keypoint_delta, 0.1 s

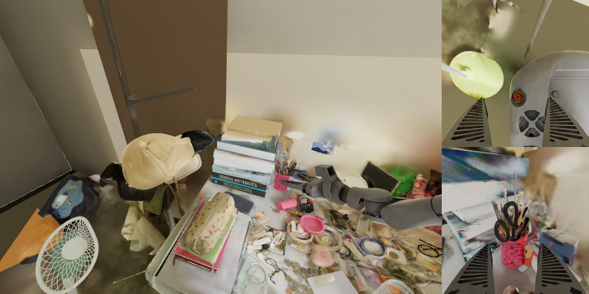R 336 558 648, -41 41 81, 89 0 45, 97. L -228 901 114, -1 98 18, 100 0 1, 119. Base. Camera 645, 0 51 86, 100 0 0

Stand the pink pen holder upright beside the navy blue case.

R490511518497499498505499502 L500500500500500499500500500 B500500500
